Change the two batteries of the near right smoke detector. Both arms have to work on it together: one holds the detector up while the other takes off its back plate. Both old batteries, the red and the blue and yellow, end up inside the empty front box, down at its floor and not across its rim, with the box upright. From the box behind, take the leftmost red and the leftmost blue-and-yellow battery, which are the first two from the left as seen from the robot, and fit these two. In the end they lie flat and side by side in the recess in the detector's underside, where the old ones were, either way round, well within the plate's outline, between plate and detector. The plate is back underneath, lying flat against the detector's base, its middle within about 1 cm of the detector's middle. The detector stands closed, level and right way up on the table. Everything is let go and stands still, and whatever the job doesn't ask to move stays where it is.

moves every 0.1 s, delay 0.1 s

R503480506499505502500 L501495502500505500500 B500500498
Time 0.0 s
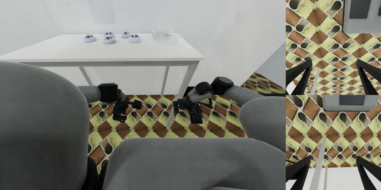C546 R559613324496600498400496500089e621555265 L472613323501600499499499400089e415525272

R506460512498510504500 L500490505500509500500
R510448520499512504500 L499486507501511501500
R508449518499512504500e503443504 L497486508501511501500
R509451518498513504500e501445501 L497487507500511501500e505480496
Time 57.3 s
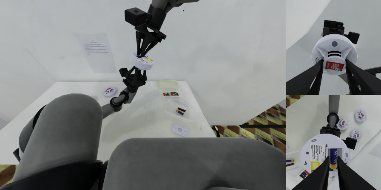C546 R498535337459590488425474561015e580488277 L498543335535406501432474432043e422576266

R556498519505489497500
R562508520505488496500
R563515521505487496500
R560516521505487496500
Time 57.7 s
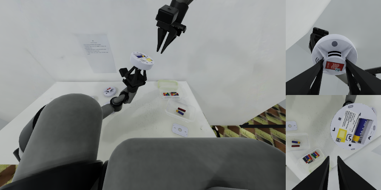C546 R519535343467594488414475544015e586492277 L498543335535406501432474432043e422576266

R552527521505485495500
R545537522505484494500
R531546520505485495500
R516550517505485496500
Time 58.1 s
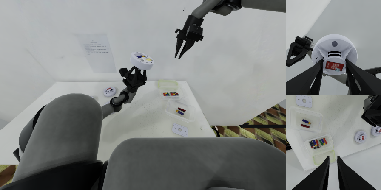C546 R541546352478597490405480523015e590501283 L498543335535406501432474432043e422576266

R503551515504485497500
R497551515504487497500
R494553513504487498500e490525522
R493554513504487498500e491529521
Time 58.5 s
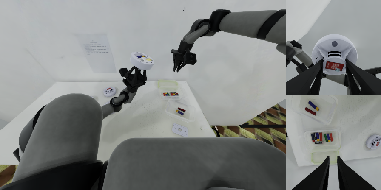C546 R545568358488599494401488501015e589511292 L498543335535406501432474432043e422576266

R494553513503488497500
R492552512503488498500
R493551508502490499500
R494549504501493500500
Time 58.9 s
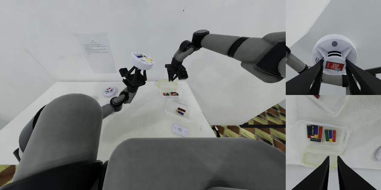C546 R544589364495600499401495484015e586525299 L498543335535406501432474432043e422576266

R493542501500496501500
R491537498
R492529498
R494523499
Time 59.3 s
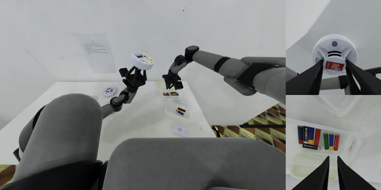C546 R543606365497600500402497479015e586539302 L498543335535406501432474432043e422576266

R494518499
R494516499
R495511500
R495507500
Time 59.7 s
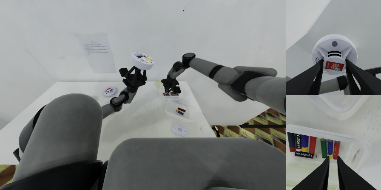C546 R543614365497600499402496479015e585545302 L498543335535406501432474432043e422576266

R496501501
R496499501
R496498501
R497498501
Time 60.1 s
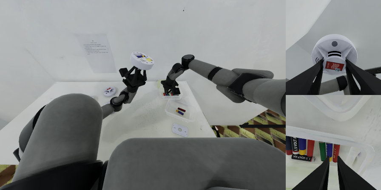C546 R543616365496600499402496479015e585547302 L498543335535406501432474432043e422576266

R497498501
R497497501
R498498500
hold
hold
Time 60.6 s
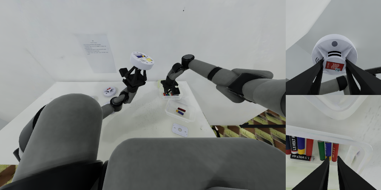C546 R542616365495600499402495479015e585547302 L498543335535406501432474432043e422576266

R496500500500503501500
R494502499500506500500
R495505499500505500500
R500508499
R503505500
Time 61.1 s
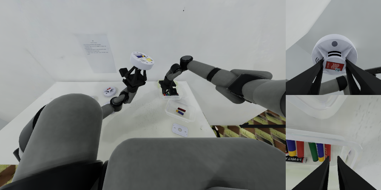C546 R538617364493600499402493483015e585548302 L498543335535406501432474432043e422576266

R503502501
R503499502
R503499502
R503499502
R503499502
R502499502
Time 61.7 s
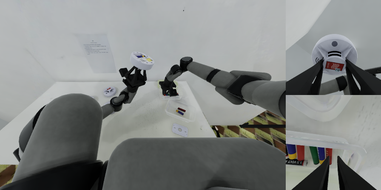C546 R539618364493600499402493483015e585549302 L498543335535406501432474432043e422576266

R501499501
hold
hold
hold
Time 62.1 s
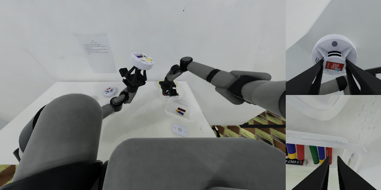C546 R539618364493600499402493484015e585549302 L498543335535406501432474432043e422576266

R505500500
R509502501
R506504500
R500507497
R497509496
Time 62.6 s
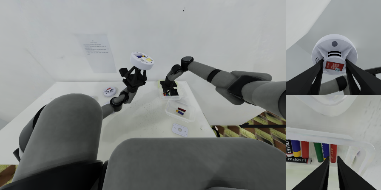C546 R541619366495600501401495484015e586549301 L498543335535406501432474432043e422576266

R496508497
R496505497
R496505496e497498501
R498504496498499500492
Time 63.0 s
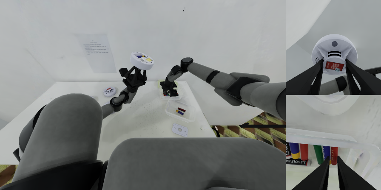C546 R541620366494600501401495485015e585551301 L498543335535406501432474432043e422576266

R499504496498499499492
R500502497
R500502496
R499502497
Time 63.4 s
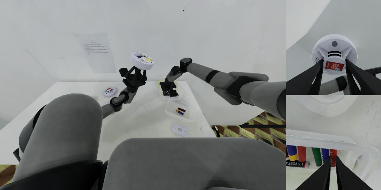C546 R540621366494600500401495484010e585550302 L498543335535406501432474432043e422576266

R500501497
R500501498
R500501498
R500501498
R500501498
R500501499
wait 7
R500501498500500501507
R500501498500500501507
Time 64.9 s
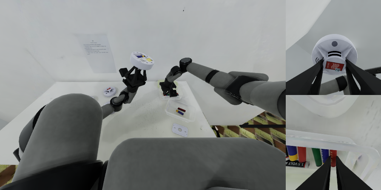C546 R540621366495600500401495484010e585550302 L498543335535406501432474432043e422576266

R500501498499500501505
R500497501
R499494503
R499496502
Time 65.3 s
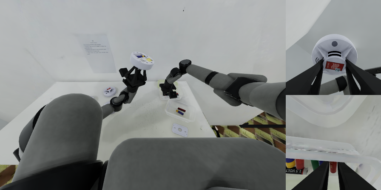C546 R540623364494600498401494484015e585551302 L498543335535406501432474432043e422576266

R498497502
R499499502
hold
hold
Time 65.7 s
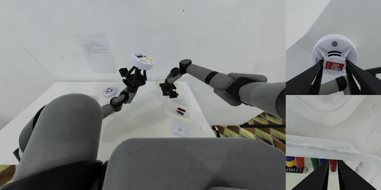C546 R540623364494600499401494484015e585551302 L498543335535406501432474432043e422576266

R499498501
R499498501
hold
hold
hold
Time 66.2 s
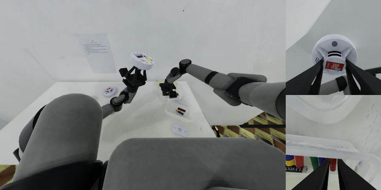C546 R540622365494600499401494484015e584551302 L498543335535406501432474432043e422576266

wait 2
R500499500500500500492
R500499500500500500492
R500499500500500500495
R500499500500500500495
R500499500500500500495
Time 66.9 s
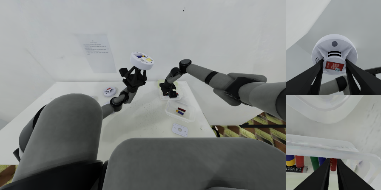C546 R540622365494600499401494484012e585550302 L498543335535406501432474432043e422576266

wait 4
R501485500
R502470500
R503460502
R508460505502501498490
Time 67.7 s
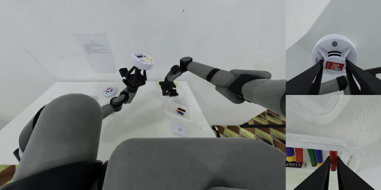C546 R539616364492600497402491484012e585546302 L498543335535406501432474432043e422576266

R507458500500503498490
R506455497499504499490
R506443496499509501490
R509436494498512502490
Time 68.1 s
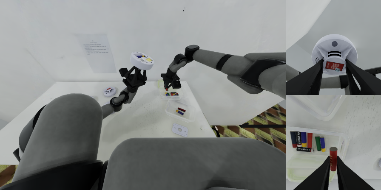C546 R539599362490599496401490487012e587533300 L498543335535406501432474432043e422576266

R511433492497513502490
R507432491497513502490
R507434490496513502490
R508435489496513502490
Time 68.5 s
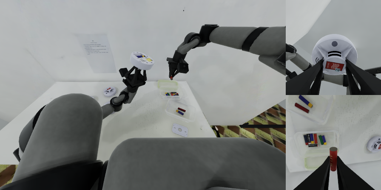C546 R541573358484598492401484505012e589515293 L498543335535406501432474432043e422576266

R506435489496514503490
R505436488496514503490
R493440485495514503490e495467476
R481444482494514503490e491467477
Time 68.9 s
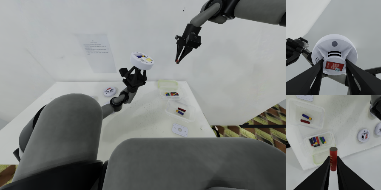C546 R542547354475596490406478525012e590503285 L498543335535406501432474432043e422576266

R468453483495514503490
R460461483495513503490
R452477481495511503490
R448483483495511504490
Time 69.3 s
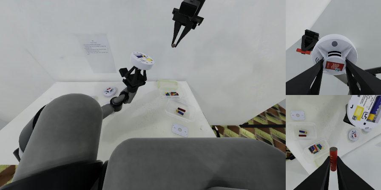C546 R529529348468594489414476545012e586492277 L498543335535406501432474432043e422576266

R446488483495510503490
R445486484496510503490
R451494484496508503490
R457501486496507502490
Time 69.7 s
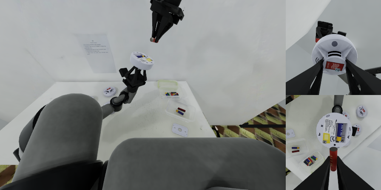C546 R508524343461591489423474559012e580487275 L498543335535406501432474432043e422576266

R475512492497504500490
R487518496
R495516498
R499511499
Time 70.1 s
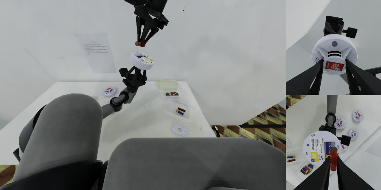C546 R497527340459590489426474562012e576485276 L498543335535406501432474432043e422576266

R500506499
R501505499
R502503499
R502503499
R502503499
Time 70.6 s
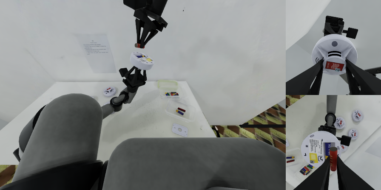C546 R497528340459591489426474562012e576485276 L498543335535406501432474432043e422576266

R501502499
hold
hold
hold
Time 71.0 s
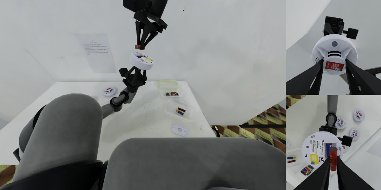C546 R497529339460591488426475562012e576486276 L498543335535406501432474432043e422576266

hold
R500503500
R499507499
R498507499
R498506499
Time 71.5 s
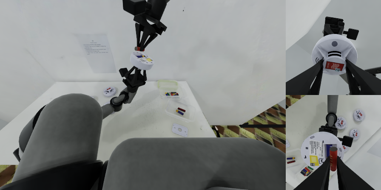C546 R496531339460591488426475562012e576486276 L498543335535406501432474432043e422576266

R499502500
hold
hold
hold
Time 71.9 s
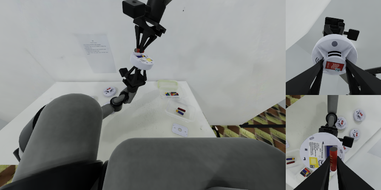C546 R496532339460591489426475563012e576486276 L498543335535406501432474432043e422576266

R499503501
R498506501
R499506500
R499505499
R500502501
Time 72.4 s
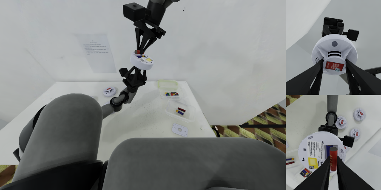C546 R496534339459591489426475563012e576486276 L498543335535406501432474432043e422576266

R501502503
R500503503
R499503501
hold
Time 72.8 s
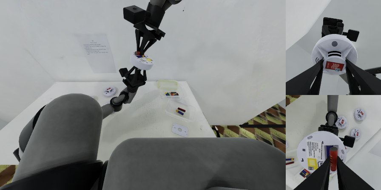C546 R496535340460591489426475563012e576487277 L497543335535406501432474432043e422576266

hold
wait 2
R500501499499500500514
R500500499499500500505
hold
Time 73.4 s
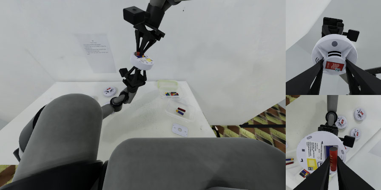C546 R496535340460591489426475563016e576487277 L497543336535406501432474431043e422576266

R499498499
R499498500
R500498500
R500498500
R503488500
R507478500
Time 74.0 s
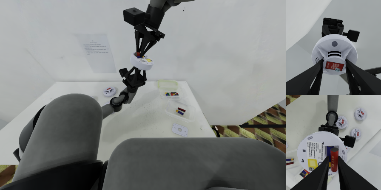C546 R496536340460591488426476563017e577487277 L497544336535406501432474431043e422576266

R525480493502499499540
R541488486503498497540
R557499480503497494540
R560506477503497494539
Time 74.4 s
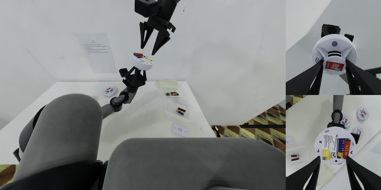C546 R507532336462592488424476561056e582486271 L497544336535406501432474431043e422576266

R562509475503497493527
R562509476504497493511e532507462
R557514475504496493500e529509463
R554522473504496493500
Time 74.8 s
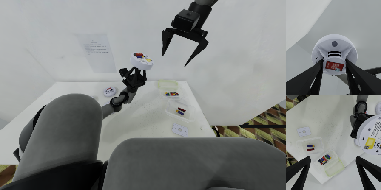C546 R530536326471595491419481556088e594487257 L497544336535406501432474431043e422576266

R546534474503496493500
R535538475503496493500
R521540478504496495500
R513544479504496495500
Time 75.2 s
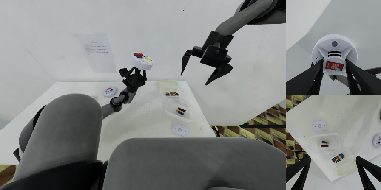C546 R548552316482598492414489551088e601491245 L497544336535406501432474431043e422576266

R507547481504496495500
R503547484504496495500
R502548485503497495500
R501549485503497495500e508509506
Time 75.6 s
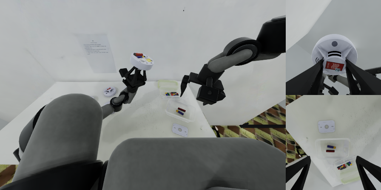C546 R551573308491599495410494544088e603494242 L497543336535406501432474431043e422576266

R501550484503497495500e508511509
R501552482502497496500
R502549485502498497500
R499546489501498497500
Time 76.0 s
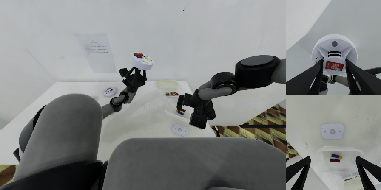C546 R553594302499600499409499540088e605498246 L497543336535406501432474431043e422576266

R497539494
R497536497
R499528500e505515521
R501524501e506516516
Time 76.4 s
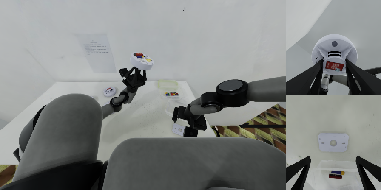C546 R551610299501600499407501538088e604501257 L497543336535406501432474431043e422576266

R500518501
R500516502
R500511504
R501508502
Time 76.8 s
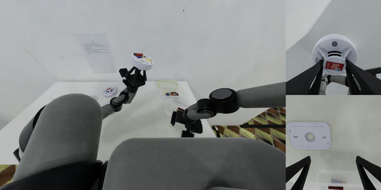C546 R551618299501600499408501538088e606506262 L497543336535406501432474431043e422576266

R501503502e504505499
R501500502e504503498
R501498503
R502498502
